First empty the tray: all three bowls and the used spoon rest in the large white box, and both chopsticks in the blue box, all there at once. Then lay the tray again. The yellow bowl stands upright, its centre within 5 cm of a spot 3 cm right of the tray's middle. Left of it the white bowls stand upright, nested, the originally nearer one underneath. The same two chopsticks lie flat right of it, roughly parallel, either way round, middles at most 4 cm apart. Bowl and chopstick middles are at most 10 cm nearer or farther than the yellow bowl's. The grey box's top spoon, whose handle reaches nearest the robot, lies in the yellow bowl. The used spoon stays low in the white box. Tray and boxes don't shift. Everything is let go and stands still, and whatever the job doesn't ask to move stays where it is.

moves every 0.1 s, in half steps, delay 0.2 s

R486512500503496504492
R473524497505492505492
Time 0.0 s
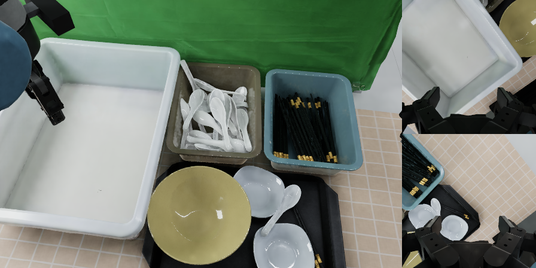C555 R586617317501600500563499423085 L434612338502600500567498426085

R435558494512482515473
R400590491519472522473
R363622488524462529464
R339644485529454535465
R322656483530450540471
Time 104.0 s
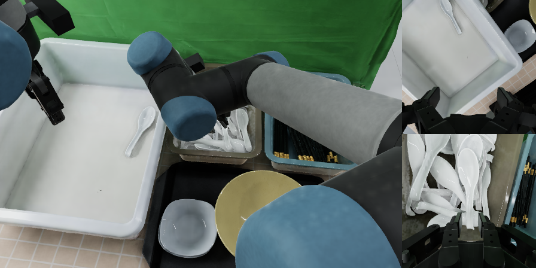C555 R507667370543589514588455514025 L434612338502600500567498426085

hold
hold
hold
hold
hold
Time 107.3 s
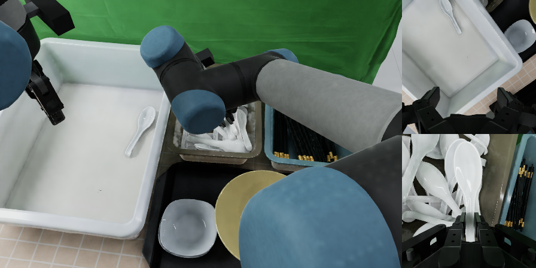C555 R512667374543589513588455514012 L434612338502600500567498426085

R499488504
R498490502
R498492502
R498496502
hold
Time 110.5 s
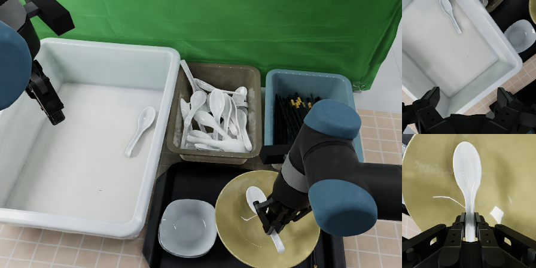C555 R534677311482596478595523521012 L434612338502600500567498426085

R500512498
R500508498500500500514
R500504498500500500513
R500502498500500500513
R500502498500500500513
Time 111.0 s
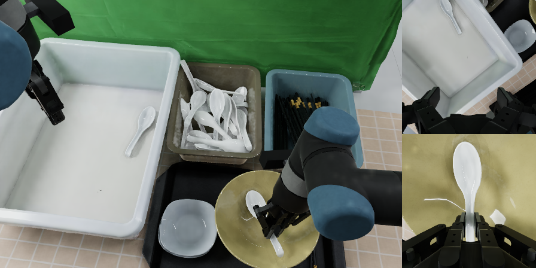C555 R534680310482596478595523521012 L434612338502600500567498426085

R500502498500500500506
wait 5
R503484504
R507470507
R528434512504500497512
R551400518509500495512
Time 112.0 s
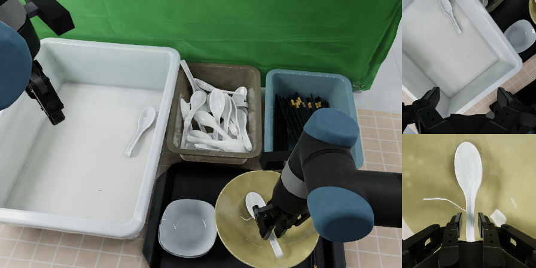C555 R534679310482596478595523521025 L434612338502600500567498426085

R583370517517498488534
R609346516522498483534
R627336514527498478540
R637330510529498476540
R628344507527498476534
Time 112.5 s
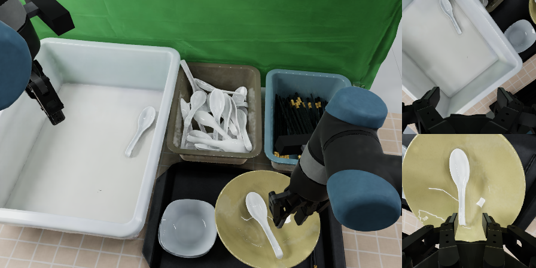C555 R544663313486598484596517522050 L434612338502600500567498426085

R616358505525498478525
R591388504520498483513
R569414503514498486508
R547440502511498490500
R531460502507500493500
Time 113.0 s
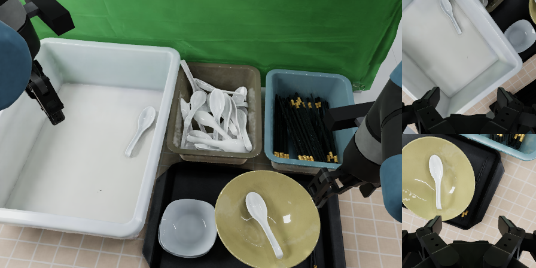C555 R561642314497600497597504525084 L434612338502600500567498426085

R518474502
R512484500
R508490501
R504492501
R504494501
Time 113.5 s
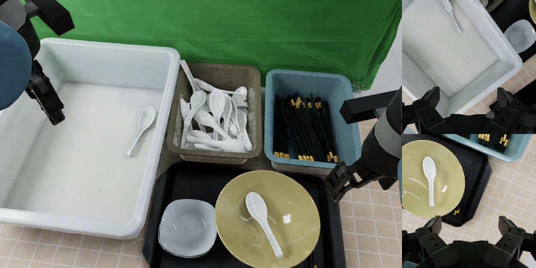C555 R565638314500600499597500525084 L434612338502600500567498426085

R502494502
R502496502
hold
hold
hold
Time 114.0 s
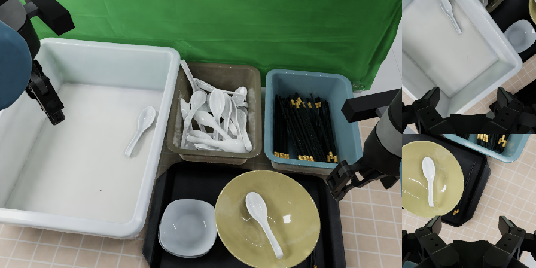C555 R565637314500600500597500525084 L434612338502600500567498426085

hold
hold
hold
hold
hold
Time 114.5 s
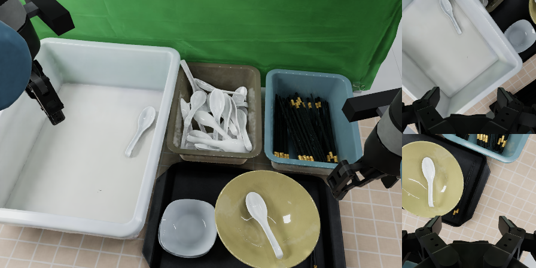C555 R565637314500600500597500525084 L434612338502600500567498426085

hold
hold
hold
hold
hold
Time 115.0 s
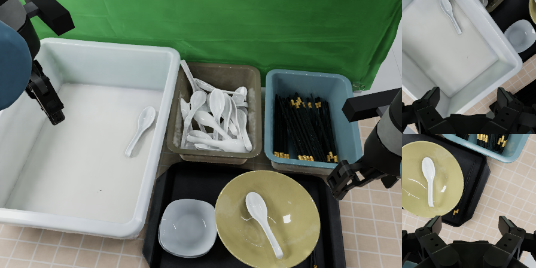C555 R565637314500600500597500525084 L434612338502600500567498426085

hold
hold
hold
hold
hold
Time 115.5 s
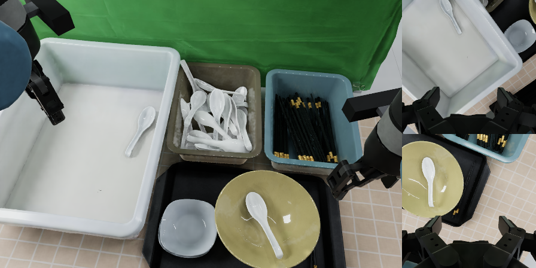C555 R565637314500600500597500525084 L434612338502600500567498426085

done
